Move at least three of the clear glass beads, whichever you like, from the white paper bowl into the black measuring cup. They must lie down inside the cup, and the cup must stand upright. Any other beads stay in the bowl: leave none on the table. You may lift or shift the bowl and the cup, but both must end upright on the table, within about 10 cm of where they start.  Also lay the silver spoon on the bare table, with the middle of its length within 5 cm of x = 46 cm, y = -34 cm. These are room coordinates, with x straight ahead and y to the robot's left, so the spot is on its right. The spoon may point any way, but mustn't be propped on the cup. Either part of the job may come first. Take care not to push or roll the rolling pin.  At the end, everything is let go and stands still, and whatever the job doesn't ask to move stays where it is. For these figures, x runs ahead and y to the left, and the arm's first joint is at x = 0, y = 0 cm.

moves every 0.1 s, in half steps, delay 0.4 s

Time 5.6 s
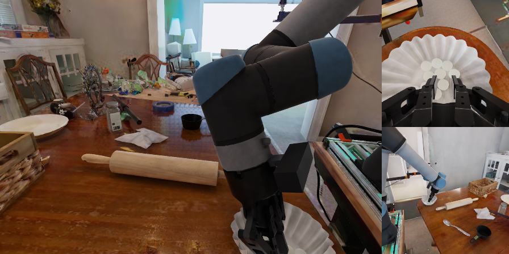C523 R536573301537589473441500419024

R500502500500500500476
hold
R500502500500500500483
R501498502500500500482
R501498502500500500482
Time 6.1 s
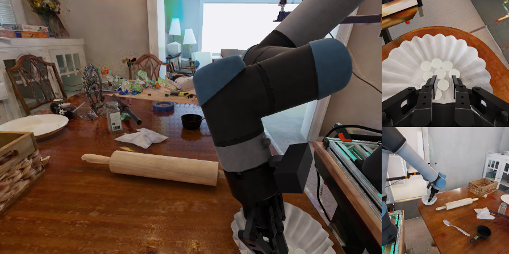C523 R536573301537589473441500419017

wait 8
R501484502
R501470502
R499432503
R498396504
R489384528
R483382551501502502490
R471402599501510502490
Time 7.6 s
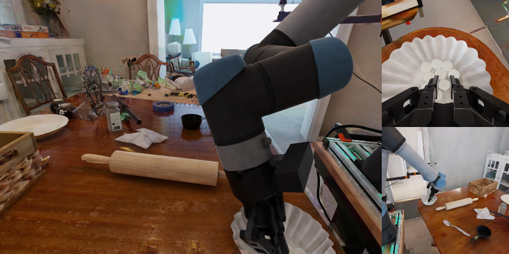C523 R537572301537589473441500419018

R461424641501516502490
R452440678502524503490
R448452701502532503490
R445458715502538503490
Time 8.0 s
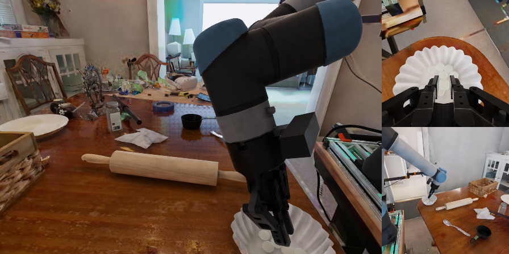C523 R536559304537589473441500419018

R443462723502542503490
R443474728502544503490
R444484730502544503490
R444496730504546502490
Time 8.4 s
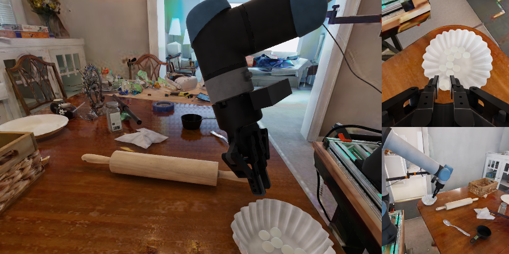C523 R531553325534589470433500426018

R446504731504546502490
R446510731504546502490
R446514731504546502490
R446516731504546502490
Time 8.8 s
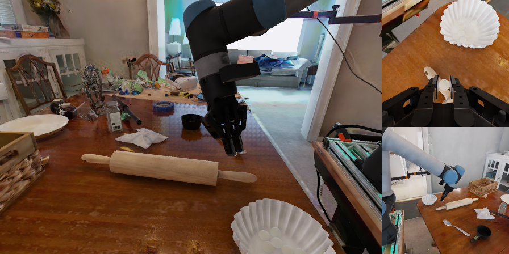C523 R524550352527590465421500439018

R446518731504546502490
R446518731504546502490
R446518731504546502490
R447518730504546502490
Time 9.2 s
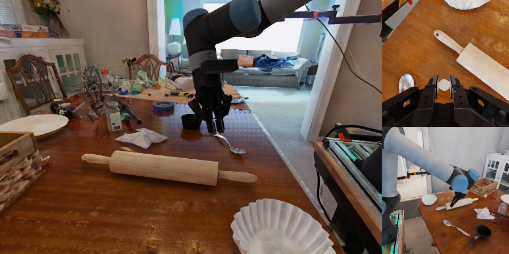C523 R517552378519590461410500455018

R448518727504546502490
R452518708503542501490
R458516688503538501490
R468512648503528501490
